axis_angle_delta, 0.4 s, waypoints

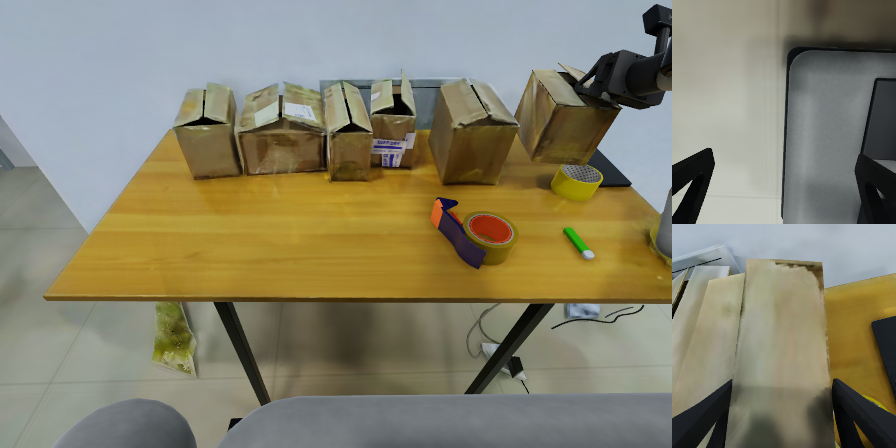R 690 -439 226, 82 8 -56, -7 -97 -24, 59. L 172 239 -340, 15 1 -99, 1 -100 0, 89. Base. Camera 63 58 481, 72 -1 -69, -1 -100 0

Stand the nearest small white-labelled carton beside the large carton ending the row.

right position: 0.0 0.0 0.0; rotation: 0.97 0.07 0.23 0.1; gripper: 5.4
left position: 0.0 0.0 0.0
base: 2.0 -0.1 0.0
